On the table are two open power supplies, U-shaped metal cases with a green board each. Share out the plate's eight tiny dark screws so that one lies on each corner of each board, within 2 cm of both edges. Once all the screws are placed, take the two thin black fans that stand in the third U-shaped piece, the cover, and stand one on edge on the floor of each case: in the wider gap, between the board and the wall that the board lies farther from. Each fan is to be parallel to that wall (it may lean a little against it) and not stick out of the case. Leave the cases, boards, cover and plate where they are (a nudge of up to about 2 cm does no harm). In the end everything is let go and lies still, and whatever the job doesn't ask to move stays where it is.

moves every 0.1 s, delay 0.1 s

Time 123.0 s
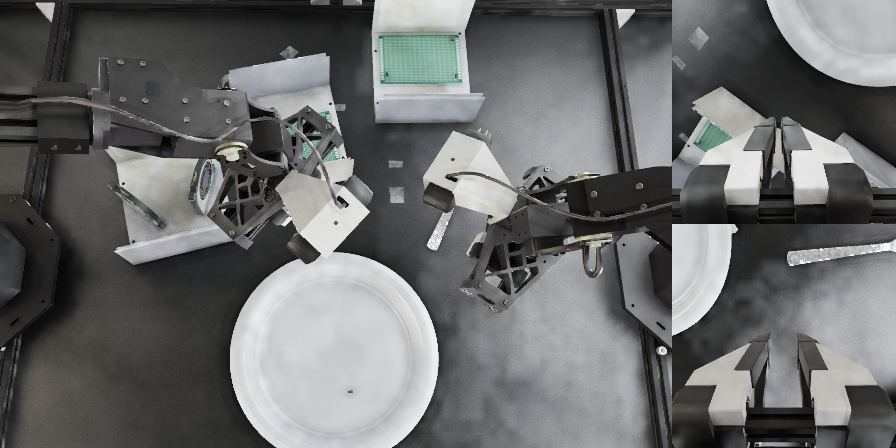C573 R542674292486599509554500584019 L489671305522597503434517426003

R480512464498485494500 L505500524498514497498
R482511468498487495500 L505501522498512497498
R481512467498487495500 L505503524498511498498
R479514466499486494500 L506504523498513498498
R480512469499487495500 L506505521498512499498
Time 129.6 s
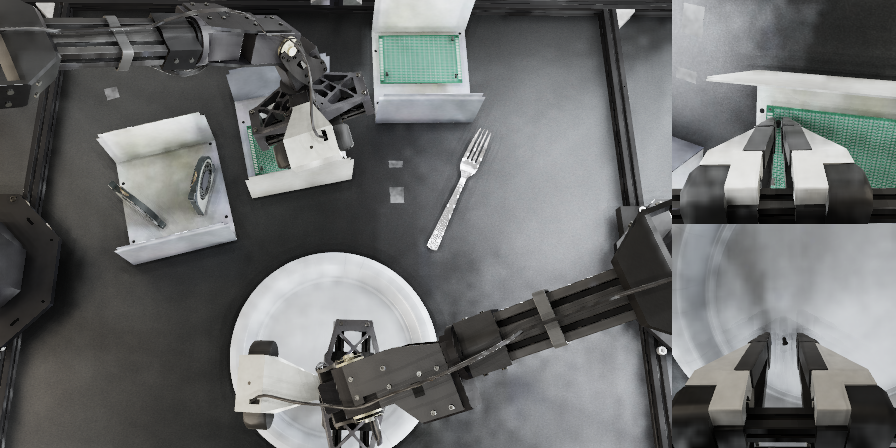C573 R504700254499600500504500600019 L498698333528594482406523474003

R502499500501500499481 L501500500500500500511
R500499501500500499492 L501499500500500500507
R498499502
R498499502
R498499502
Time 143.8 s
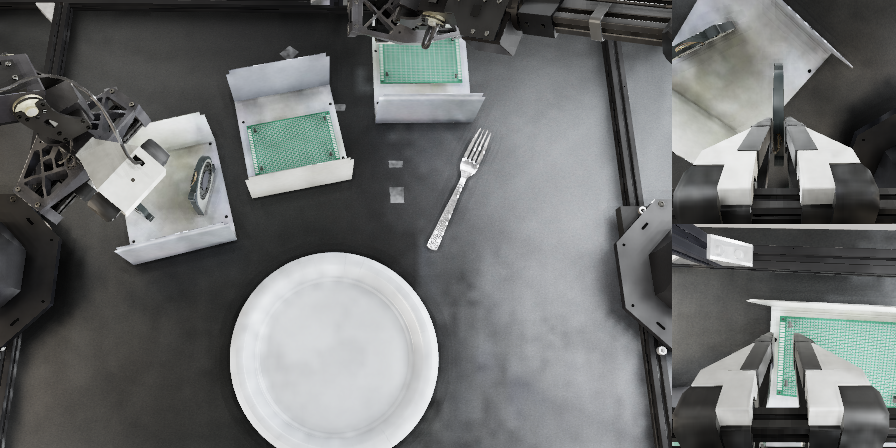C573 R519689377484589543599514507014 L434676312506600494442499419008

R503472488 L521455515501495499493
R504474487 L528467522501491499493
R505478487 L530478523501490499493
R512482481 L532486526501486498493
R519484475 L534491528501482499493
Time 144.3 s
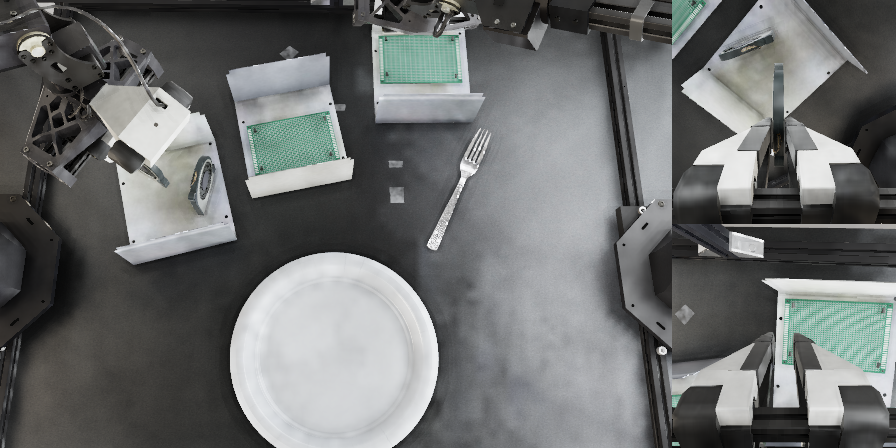C573 R520677372484589543599515507014 L443662318507600495450499413008

R516490480 L526493523501486499493
R518496478 L526494523501485498493
R523499475 L530494526501483498493
R519500479 L525495523501486498493
R519500477 L526495524502486498493
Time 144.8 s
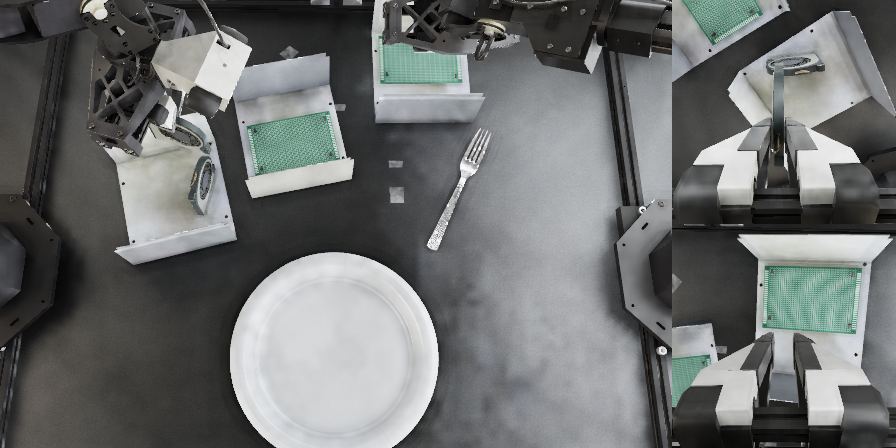C573 R529672362484589543599515508014 L454661327506600497473499404008

R523502474 L530494527502483498493
R518502479 L525493523502486498493
R519502477 L526493524502486498493
R523502474 L530494527502483498493
R519502478 L525493523501486498493
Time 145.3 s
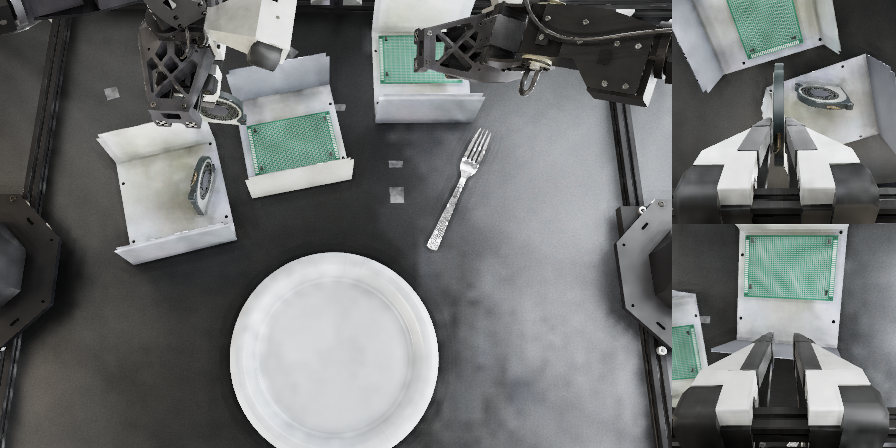C573 R537670352483588544599515508014 L465662335506600499495500400008

R518502479 L525494524501486498493
R521502478499500497500 L529495528502484498493
R518502481 L527495526502486497493
R516503482 L523506523502491497493
R516504483 L521516521502494498493
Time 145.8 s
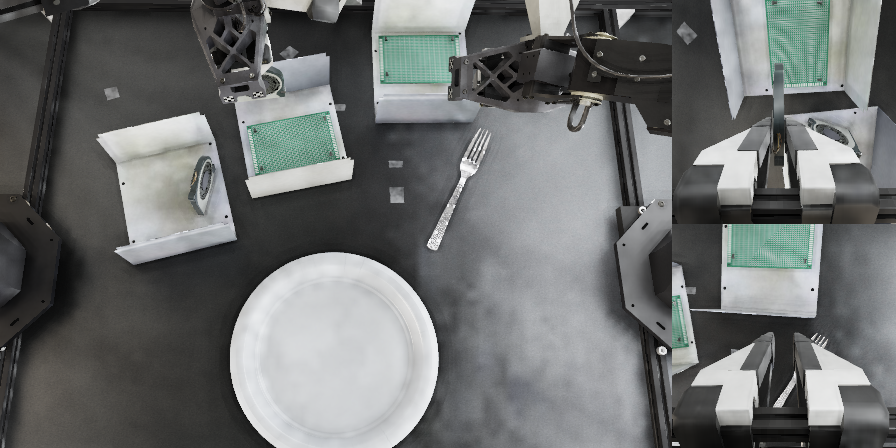C573 R545667342482588544598516508014 L476664343506600501516500401008

R516503483 L520520521502496498493
R515503483499500497500 L515524517502497497493
R514503485499500497500 L510524512502498497493
R512504487500500497500 L506522509502499497493
R510505489500500497500 L502519506
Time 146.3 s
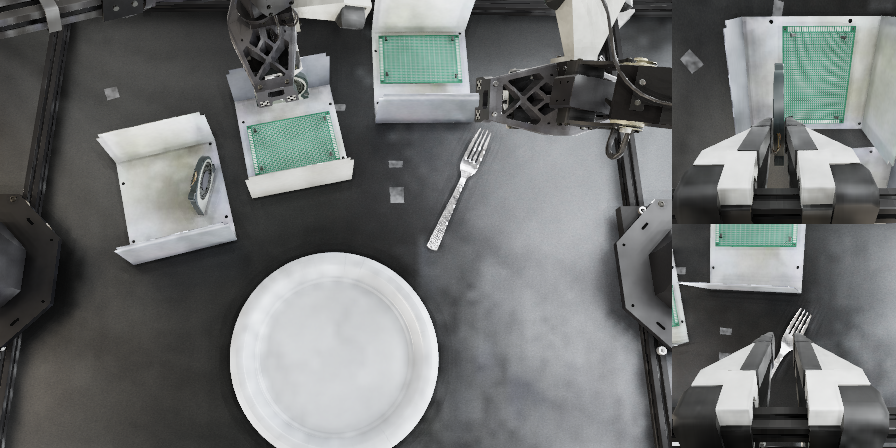C573 R551665335482588544598517508014 L482677348506600502520500402008

R508506491499500496500 L500515505
R507507493499500496500 L500512505
R506507495499500496500 L500508505
R504507495499500497500 L499505505
R504507496499500497500 L500503505
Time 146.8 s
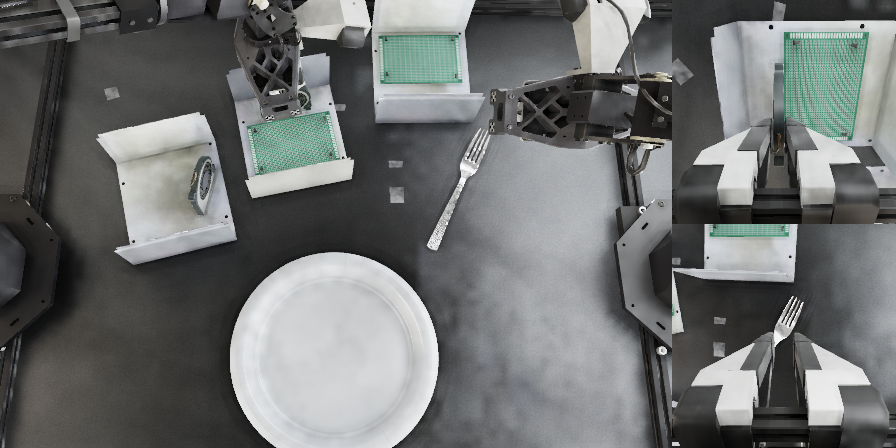C573 R553664331482588544598517508014 L482685348507600502521501402008

R504508496499500496500 L500502505
R504508496499500496500 L500502505
R504508496499500496500 L500502505
R504508497499500496500 L499501505
R502508498499500496500 L499499505
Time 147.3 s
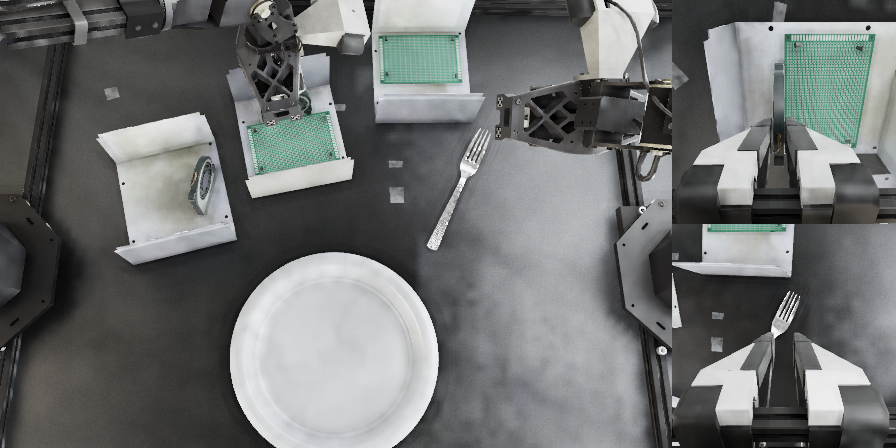C573 R555664330482588544598517508014 L482688348507600502521501402008

R502509499499501497500 L500498505
R501509500499501497500 L500498505
R501508500500500496500 L500498505
R500508500500500497500 L500498505
R500507500 L500498505
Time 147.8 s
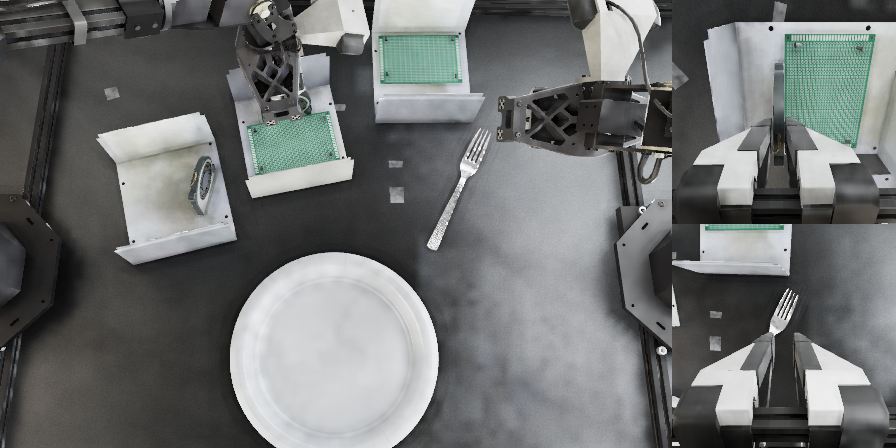C573 R555664329482588544598516508014 L482688348507600502521501402008

R500505500 L499498505
R500502500 L500498505
L500498505
L500498505
L499498505
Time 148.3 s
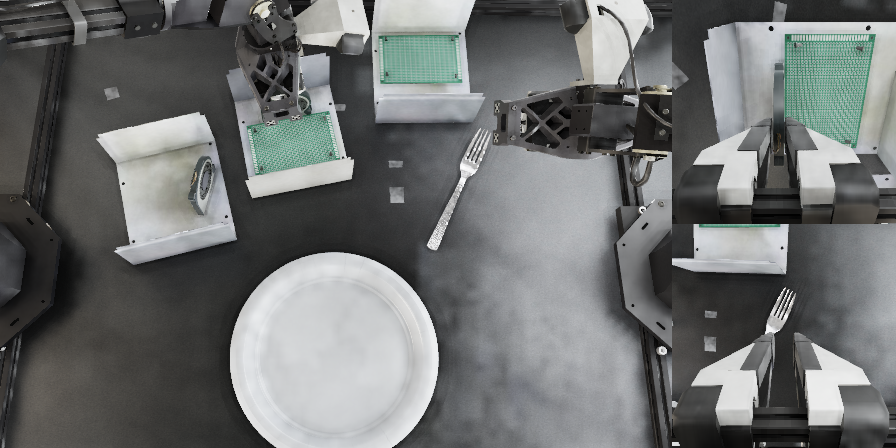C573 R555666329484589544599514507014 L482688348507600502521501402008

L500498504
L499498505
L500498507
L501498511
L500499512
L501498511
L501498510
L500498510
L501498510
L501498510
L501498510
L501498510
L501498510
L500498510
L501498510
L501498510
L501498510
L501498510
L500498510502499499514
L501498510502499498511
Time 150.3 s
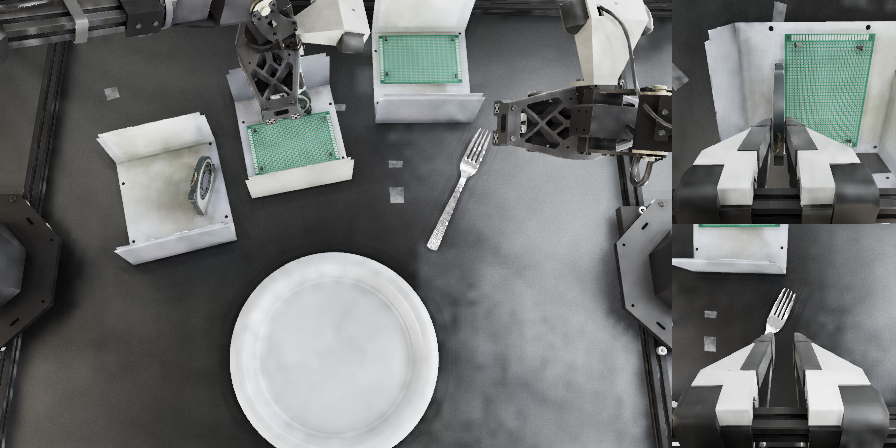C573 R555666329484589544599514507014 L482688349507600501520500402009

L501496510502499498507
L502493505
L502494502
L503494501
L502495501
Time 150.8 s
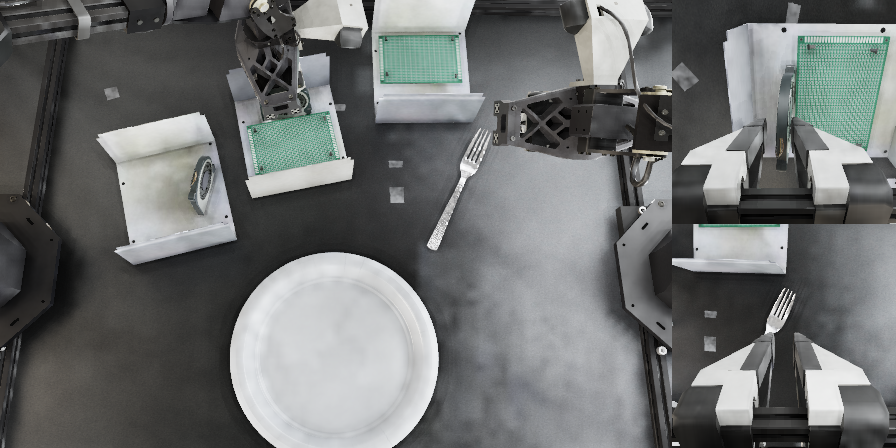C573 R555666329484589544599514507014 L482689351507600502521501402018

L501495501
L501496500
L501497500
L501496500
L500497500
L500499500
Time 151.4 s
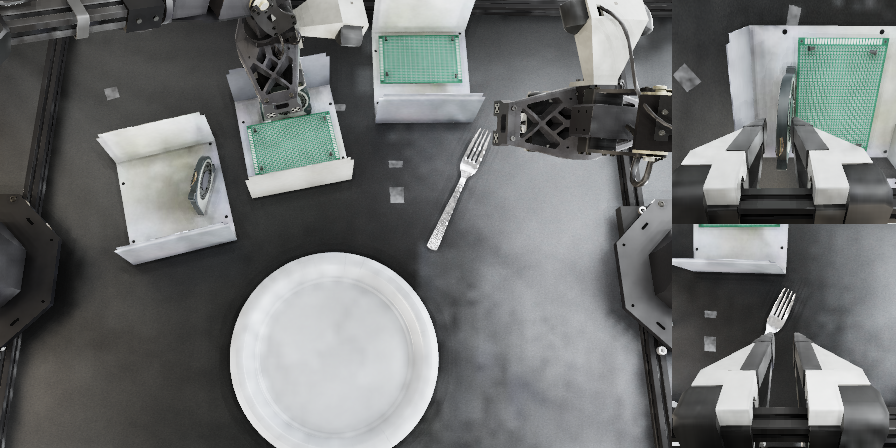C573 R555666329484589544599514507014 L482688351508600503521501402018

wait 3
L500498499
L500496500
L500495500
L501493500
L501491500
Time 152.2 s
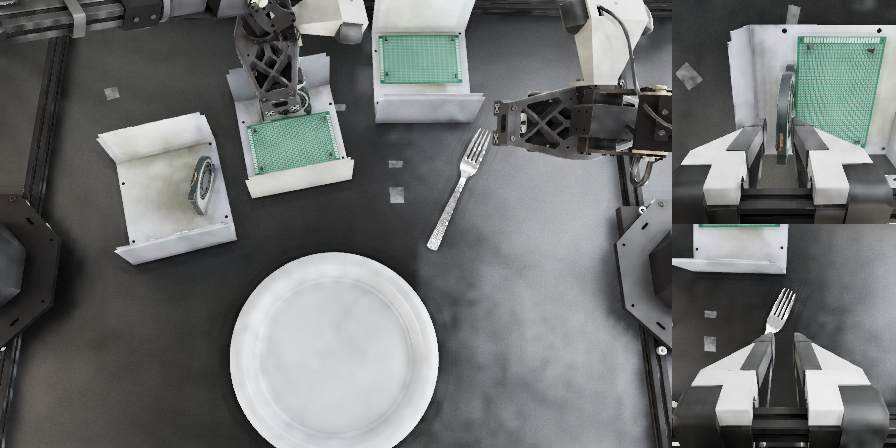C573 R555666329484589544599514507014 L482687351508600503521501402018

L501490499
L500489499
L499488498
L498482496
L497477494
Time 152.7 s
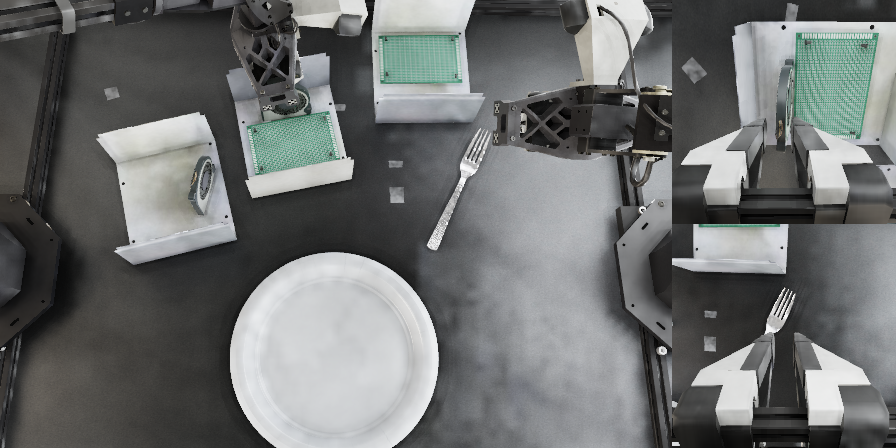C573 R555666329484589544599514507014 L482682351508600503521501402018

L493474489500496499500
L489472485500493498500
L486481480500488498500
L485492477500484498500
L485499477501481498518
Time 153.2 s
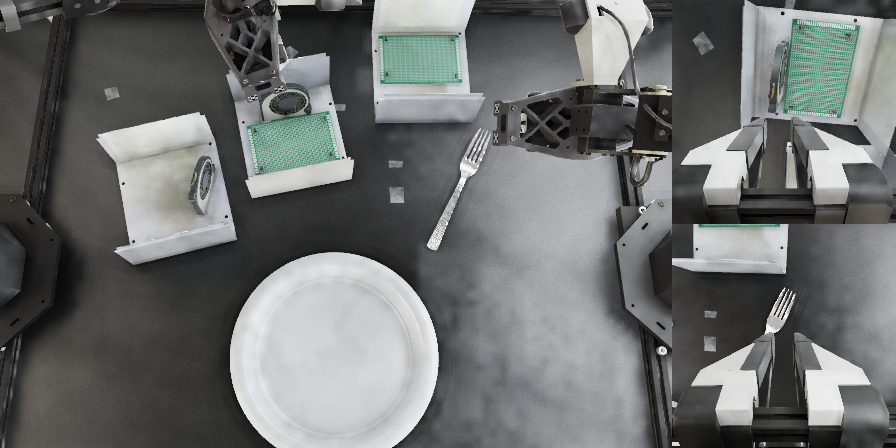C573 R555666329484589544599514507014 L478670347511599505533501406018

L485502478501480498518
L485504478501479497510
L484506479502479498500
L485506479502479498500
L485508478502480498500
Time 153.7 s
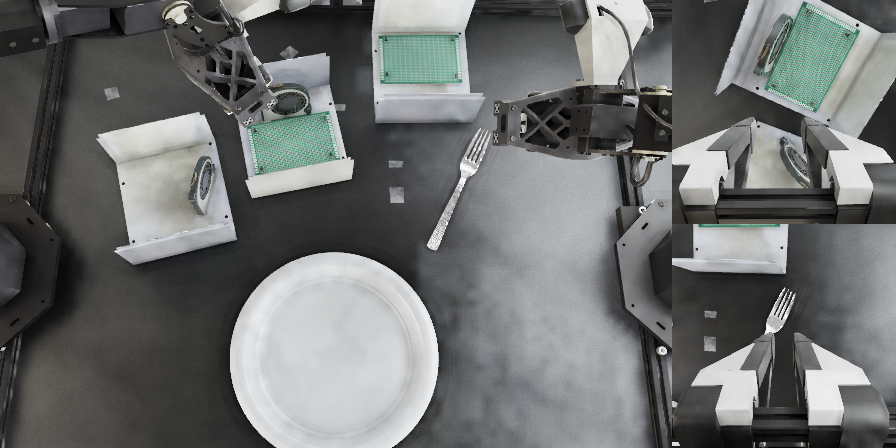C573 R555666329484589544599514507014 L472668339515598513563501423035

L484508479503480499500
L484508479503480500500
L484508480504480500500
L483508480504480500500
L483509480504480501500
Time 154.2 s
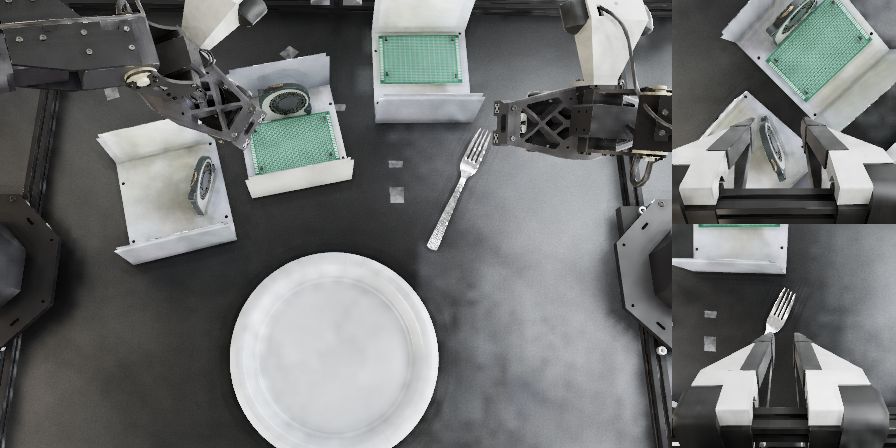C573 R555666329484589544599514507014 L466667332514596523586500450035

L483510481504481501500
L483513482504482502500
L483515481504484503500
L484520484503489504500
L487522487502495504500
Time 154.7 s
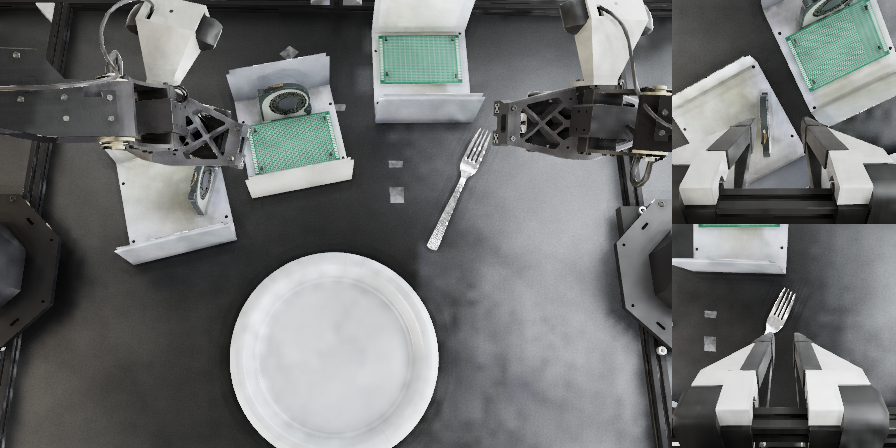C573 R555666329484589544599514507014 L460668324509594532598498478035

L488522491501498504500
L490520493501498504500
L492517494501499504500
L494517496500500504500
L495518497500501504500
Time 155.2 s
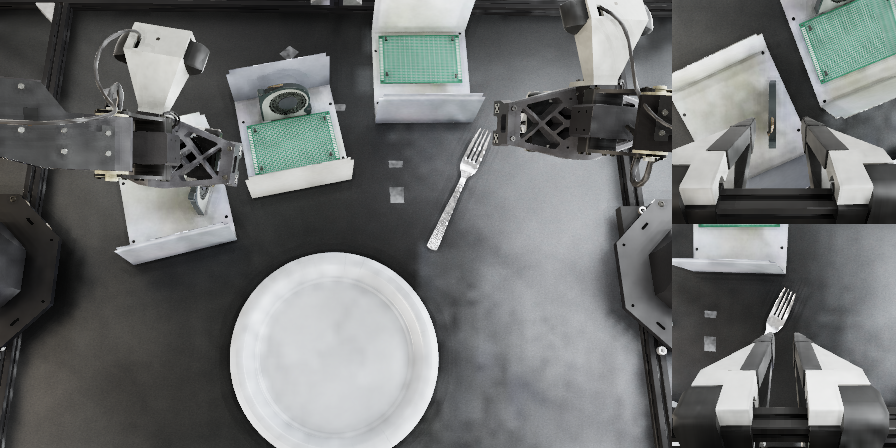C573 R555666329484589544599514507014 L458672321507594534599498483035

L494519498500500504500
L493521498500500505500
L494520498500501505500
L494517498500501505500
L494515498500500505500
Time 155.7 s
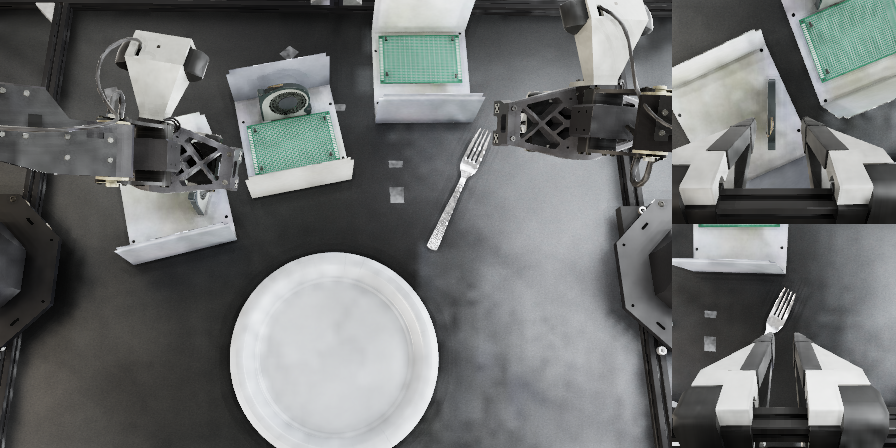C573 R555666329484589544599514507014 L458675321508594534599497483035

L494513498500500505500
L494513498500501505500
L494513498500501505500
L494513498500501505500
L496510499501500504500
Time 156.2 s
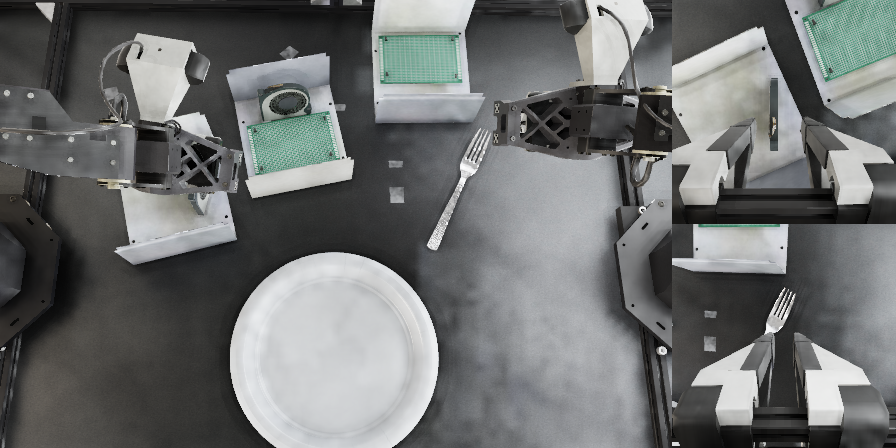C573 R555666329484589544599514507014 L457676321507594534599499483035

L498506499
L499503499
hold
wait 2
L499508501500501500500
L498515501
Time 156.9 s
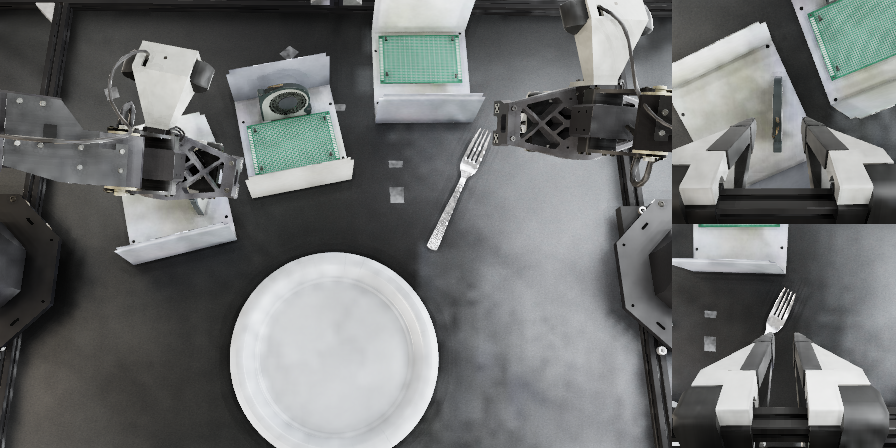C573 R555666329484589544599514507014 L456678320504594534598502483035

L499513501
L500511502
L500510501
L500510501
L500508501
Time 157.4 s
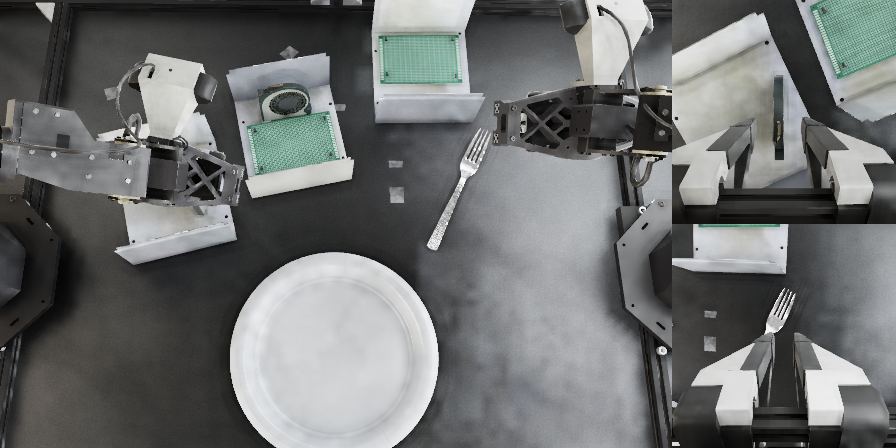C573 R555666329484589544599514507014 L456684320505594534598502481035

L500507501
L500507502
L499508501
L500506501
L500503502
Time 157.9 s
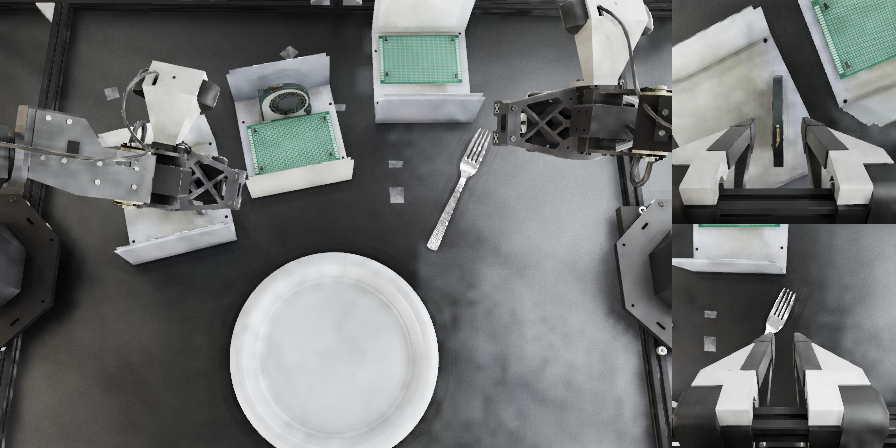C573 R555666329484589544599514507014 L456687320505594534598502481035

L500502501
hold
hold
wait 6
L500500501500500500465
L500499501500500500465
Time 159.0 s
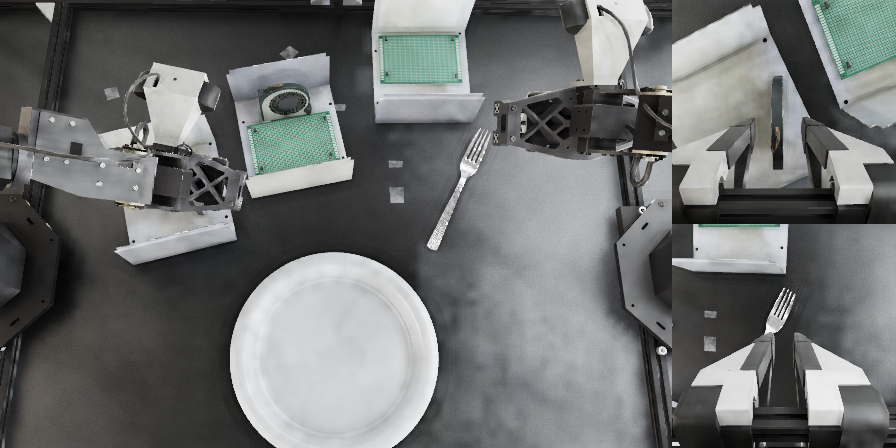C573 R555666329484589544599514507014 L456688320505594534598502481035

L500500501500500500479
L499500500500501500493
L500500500500500500493
L500500500500500500493
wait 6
L500498500
L500496500
L500492500
L500488500
L502480501
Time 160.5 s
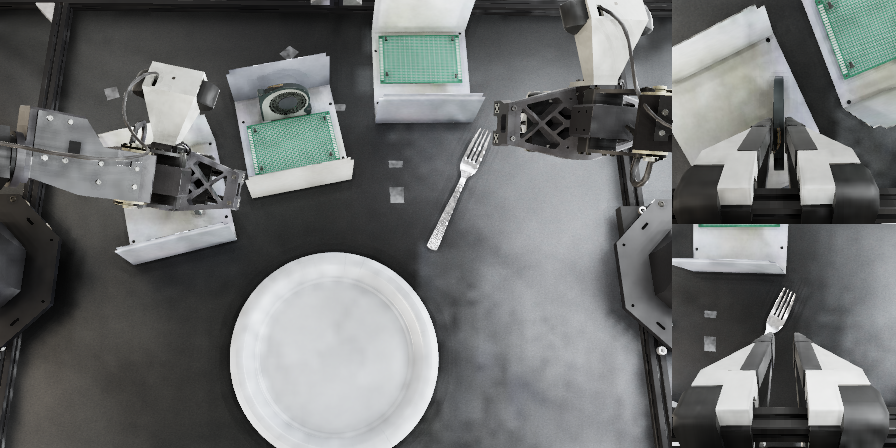C573 R555666329484589544599514507014 L455687320504594534598503481008

L504472501
L507462502
L508455503
L513447508
L518442514500501497493
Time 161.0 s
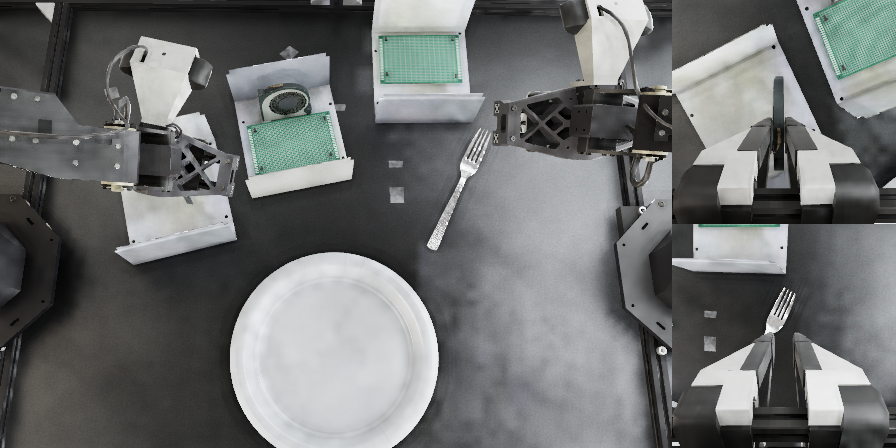C573 R555666329484589544599514507014 L455675321503594534598504481008

L525454522500507497493
L530469526500512497493
L529481523500512498493
L530488522500515498493
L533490521500519497493
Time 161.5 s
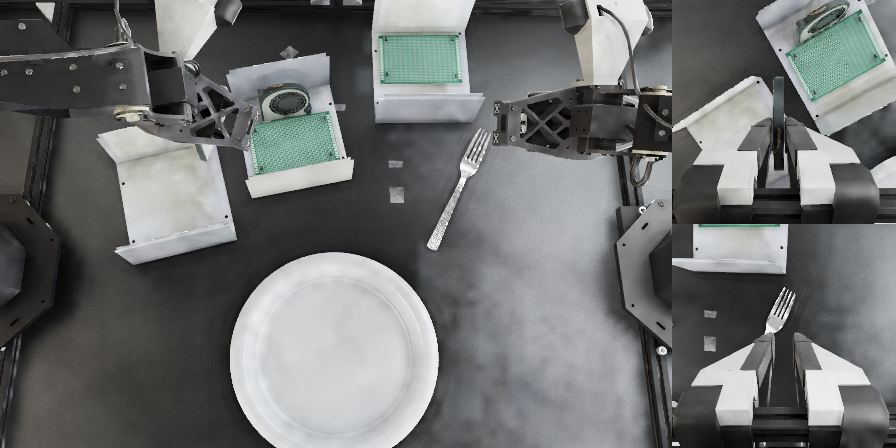C573 R555666329484589544599514507014 L464662330507594533594504467008

L535492522500522497493
L535493522500522497493
L536492521500522497493
L537492519500521497493
L538491518500522496493
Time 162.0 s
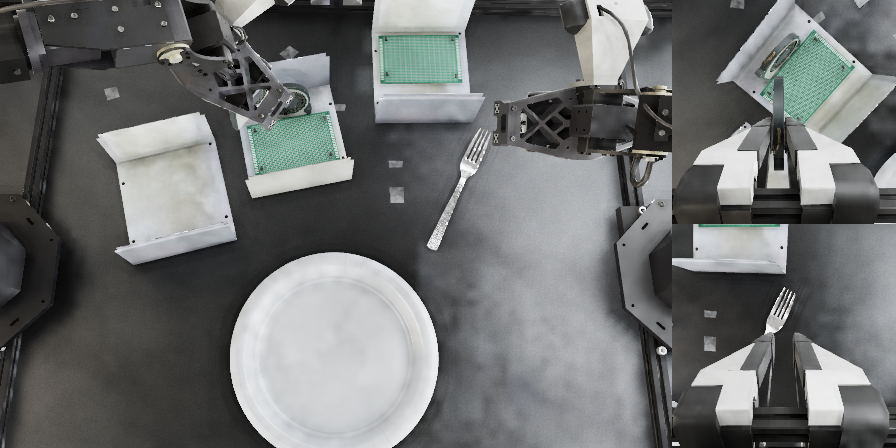C573 R555666329484589544599514507014 L476662339517595527577504437008

L538492518500522496493
L539491517500522496493
L539491517500521496493
L539490515500521496493
L540490514500522497493
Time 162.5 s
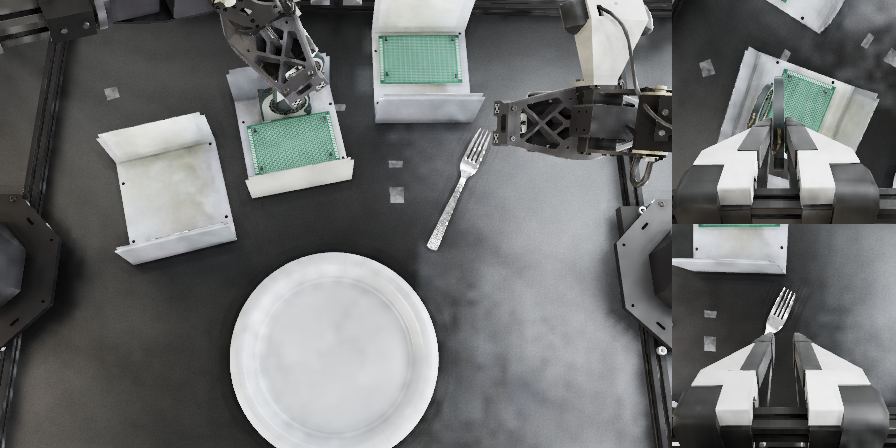C573 R555666329484589544599514507014 L490663346525595518550503413008

L540490513499522497493
L540489512499522496493
L543488511500522496493
L545488511500521496493
L533488506500514496493
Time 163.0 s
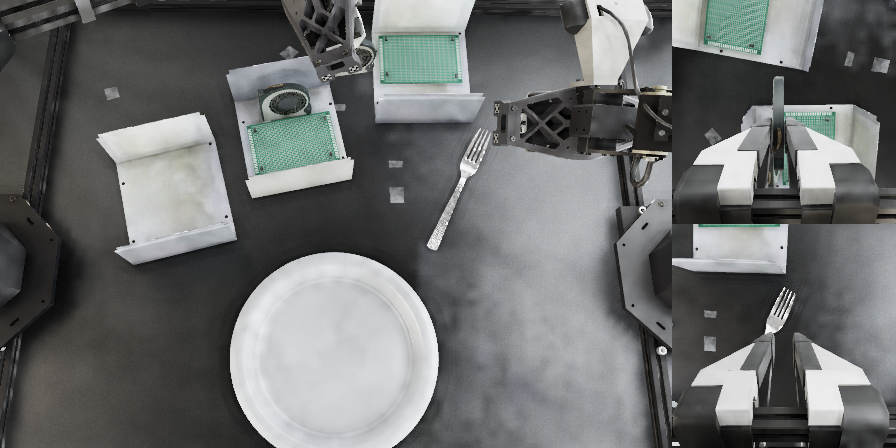C573 R555666329484589544599514507014 L505664352529596506517501401008

L533490505500508496493
L538492506500506496493
L544495505501506496493
L534492500501505496493
L527500496501504495493
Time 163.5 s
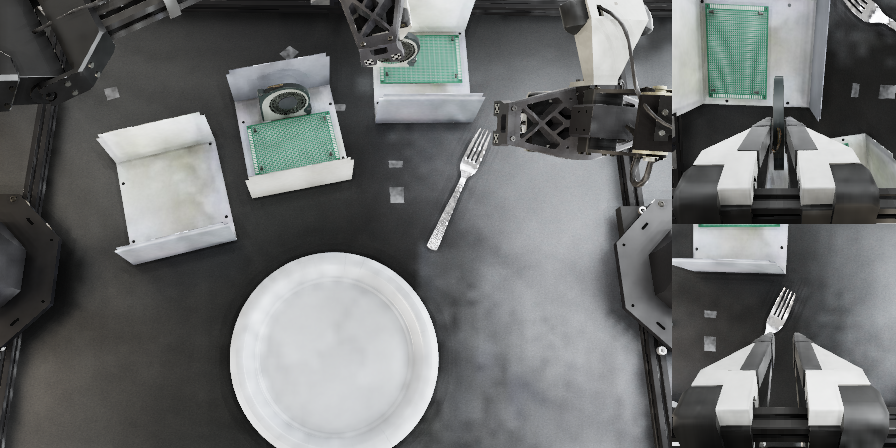C573 R555666329484589544599514507014 L519667357529596502506500400008

L523507493501503495493
L523511492501502495493
L519507492501502495493
L515502492501502495493
L512500492501502495493
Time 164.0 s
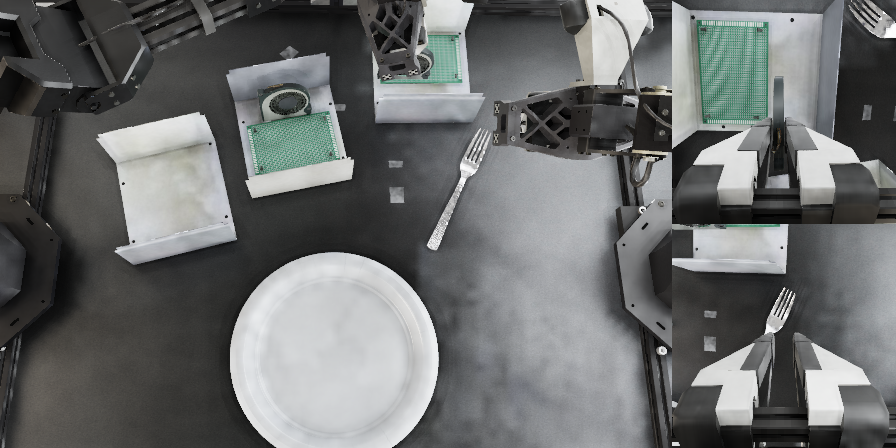C573 R555666329484589544599514507014 L524677358529596502505500400008

L510500491501502496493
L509498491500502497493
L508495491500502497493
L508495491500502497493
L508496492500502497493
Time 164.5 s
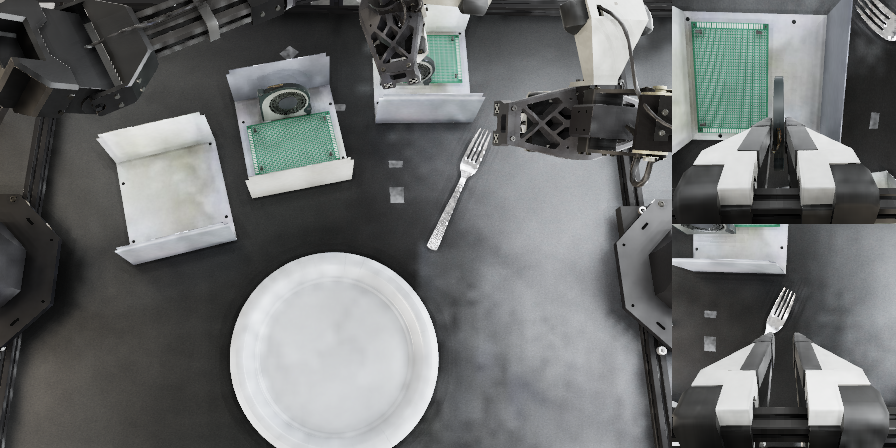C573 R555666329484589544599514507014 L525682358530595502505501400008

L508496491500502497493
L508495492501502497493
L508492491501502496493
L508489492501502496493
L509486491500502497493
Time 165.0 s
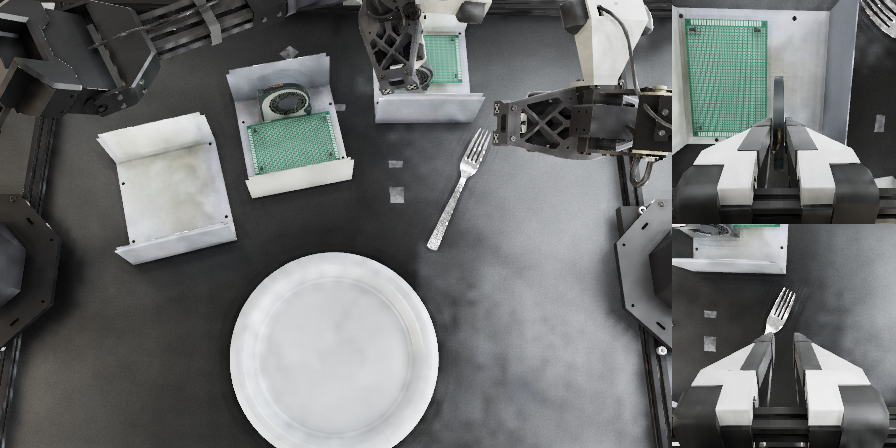C573 R555666329484589544599514507014 L525685358530595502504501400008

L509484491500502497493
L509483492501501496493
L510482493501501495493
L509483494501501496493
L506484496501501497493
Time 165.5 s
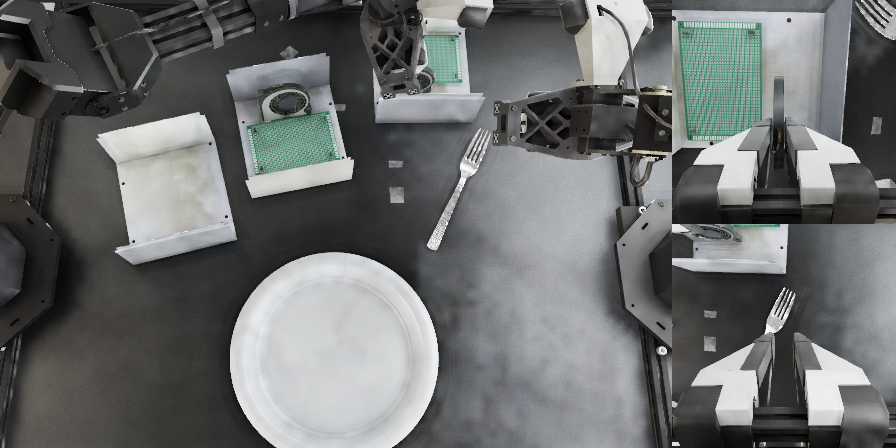C573 R555666329484589544599514507014 L525686357530595501504500400008

L503485500
L502489501
L501493501
L500497501
hold
